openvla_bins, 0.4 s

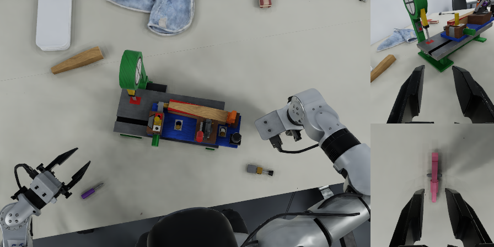R 245 8 924, 0 26 96, -36 -90 25, 24. L -228 76 825, 68 -66 32, 69 72 5, 34. Camera 926, 0 -26 -97

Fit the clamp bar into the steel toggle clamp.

128 130 137 128 128 128 75 128 128 128 128 128 128 108
